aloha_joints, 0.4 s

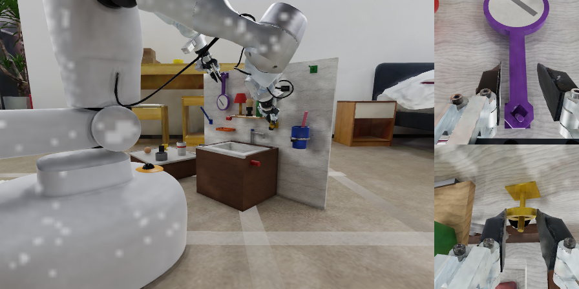R joints -8 46 -36 94 103 -20 36, 648 -107 346, 69 32 -64, 12 -93 -34, 24. L joints -90 -67 129 -109 10 -6 30, 592 200 547, 64 5 -77, -9 100 0, 31. Camera -212 -768 448, 62 76 -18, 77 -63 0
[-1.577, -1.163, 2.247, -1.904, 0.167, -0.104, 0.527, 0.32, -0.145, 0.798, -0.625, 1.641, 1.790, -0.349, 0.621, 0.25]

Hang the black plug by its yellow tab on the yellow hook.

[-1.577, -1.163, 2.247, -1.904, 0.167, -0.104, 0.527, 0.32, -0.138, 0.811, -0.628, 1.615, 1.785, -0.358, 0.609, 0.07]
